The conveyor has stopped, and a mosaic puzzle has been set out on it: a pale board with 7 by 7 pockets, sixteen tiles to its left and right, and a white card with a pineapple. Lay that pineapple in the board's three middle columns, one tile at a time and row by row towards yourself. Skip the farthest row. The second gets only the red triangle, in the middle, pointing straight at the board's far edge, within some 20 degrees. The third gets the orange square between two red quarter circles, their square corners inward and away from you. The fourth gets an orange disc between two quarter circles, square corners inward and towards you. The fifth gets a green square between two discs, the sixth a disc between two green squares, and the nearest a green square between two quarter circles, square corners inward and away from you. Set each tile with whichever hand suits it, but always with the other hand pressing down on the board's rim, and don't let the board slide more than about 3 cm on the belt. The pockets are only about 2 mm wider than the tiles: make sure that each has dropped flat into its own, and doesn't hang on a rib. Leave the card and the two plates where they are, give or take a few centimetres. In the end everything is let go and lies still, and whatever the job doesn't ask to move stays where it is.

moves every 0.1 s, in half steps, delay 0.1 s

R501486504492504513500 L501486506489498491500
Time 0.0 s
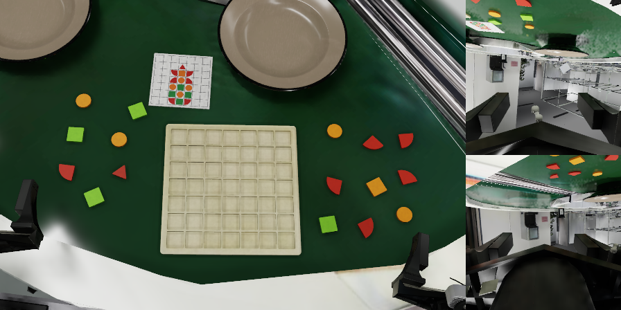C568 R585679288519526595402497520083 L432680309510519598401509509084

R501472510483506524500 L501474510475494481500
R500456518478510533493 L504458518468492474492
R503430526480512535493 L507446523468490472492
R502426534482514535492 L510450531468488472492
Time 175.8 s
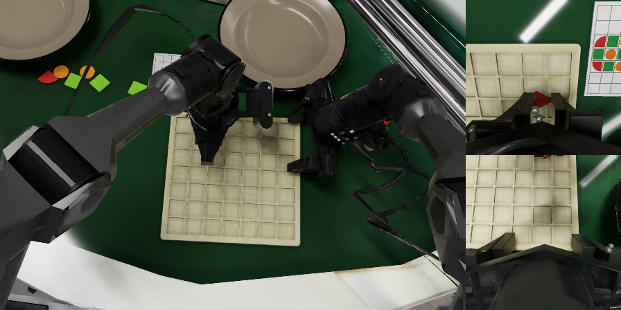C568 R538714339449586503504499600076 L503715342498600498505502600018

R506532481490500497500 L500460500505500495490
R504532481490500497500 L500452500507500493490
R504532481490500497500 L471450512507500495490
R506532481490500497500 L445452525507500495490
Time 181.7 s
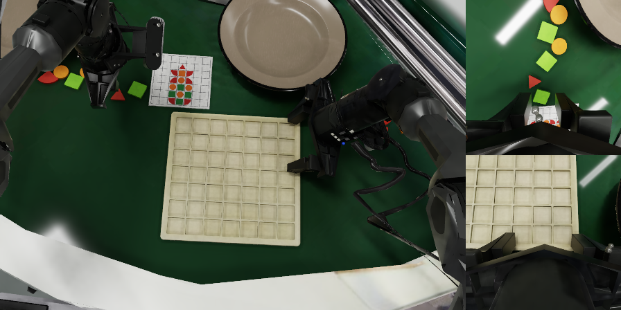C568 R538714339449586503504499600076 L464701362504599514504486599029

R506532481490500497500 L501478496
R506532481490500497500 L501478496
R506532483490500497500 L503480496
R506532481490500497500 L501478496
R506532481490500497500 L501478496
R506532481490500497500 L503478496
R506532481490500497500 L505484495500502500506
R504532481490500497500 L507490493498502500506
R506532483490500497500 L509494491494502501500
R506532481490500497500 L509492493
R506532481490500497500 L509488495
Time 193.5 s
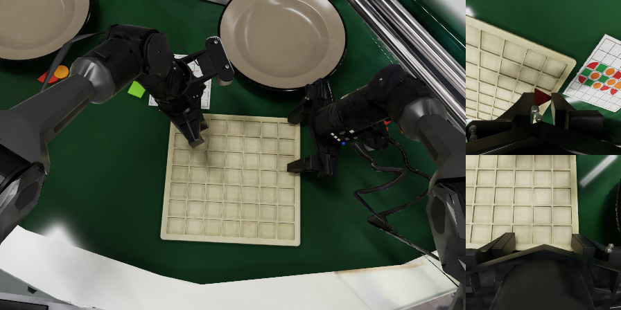C568 R538714339449586503504499600076 L500707345535594502472509596018

R506532481490500497500 L568496483519534479490
R506532481490500497500 L566496483520532481490
R506532483490500497500 L547496492516520486490
R506532481490500497500 L542496494514516486490
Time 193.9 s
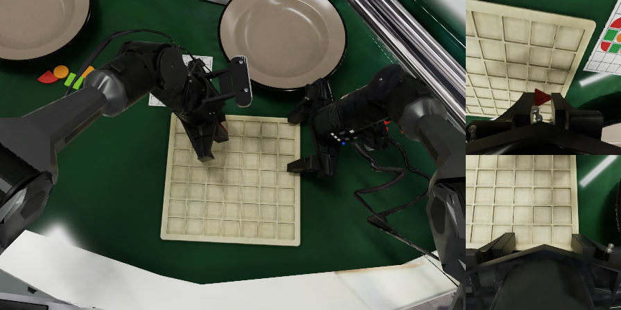C568 R538714339449586503504499600076 L509707341543590502493502600019

R506532483490500497500 L540498495512514486490
R504532481490500497500 L542498494512514486490
R506532481490500497500 L536498497511512489490
R506532481490500497500 L525506503505506493490
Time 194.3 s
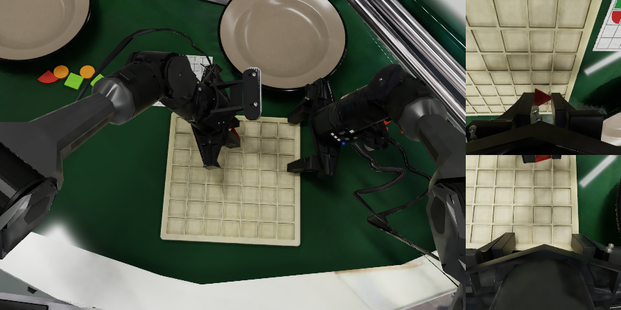C568 R538714339449586503504499600076 L514707339547588502503496600019

R504532481490500497500 L515514506499500496490
R506532481490500497500 L511518509496498497490
R506532481490500497500 L511516511494498497490
R506532481490500497500 L511514509494498497490
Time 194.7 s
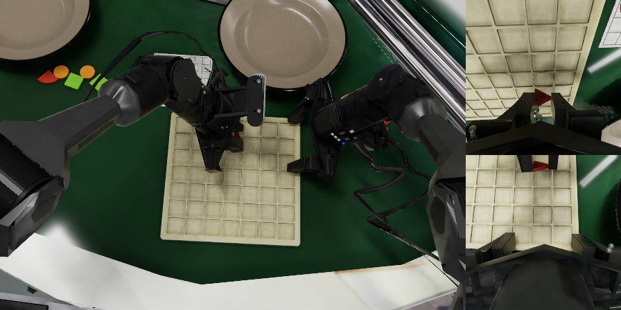C568 R538714339449586503504499600076 L515709339547588500507496600018

R506532481490500497500 L511510507494498497490
R506532481490500497500 L509504505495498495490
R506532481490500497500 L509498505497498494490
R506532481490500497500 L507496507499496494490
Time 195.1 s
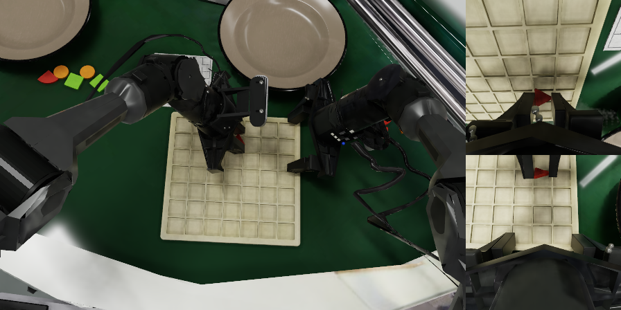C568 R538714339449586503504499600076 L516712339546589498508499600018

R506532481490500497500 L507496507499496494490
R506532481490500497500 L507496507499496494490
R506532481490500497500 L507496507497496494490
R506532481490500497500 L507496507497496494490
R504532481490500497500 L507496507499496494490
R506532481490500497500 L507496507499496494490
R506532481490500497500 L507496507499496494490
R506532481490500497500 L507496505497496494490
R506532481490500497500 L507496505497496494490
R504532481490500497500 L507496505499496494490
R506532481490500497500 L507496507499496494490
R506532481490500497500 L505502509499496496490
R506532481490500497500 L505508507498498498490
R506532481490500497500 L505512509
